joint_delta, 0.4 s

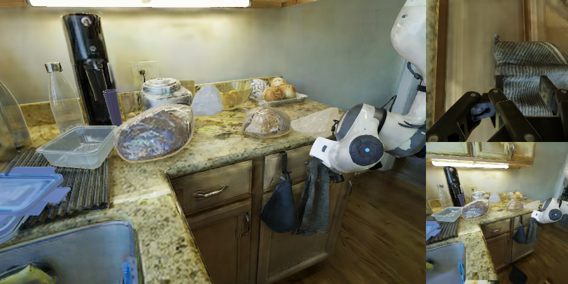R joints -14 35 23 -134 -120 122 49, 538 -43 -109, 55 -60 -58, -64 14 -75, 46. Camera 154 696 334, 76 -49 -42, -56 -83 -4

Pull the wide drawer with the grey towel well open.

R493523487528478510489499
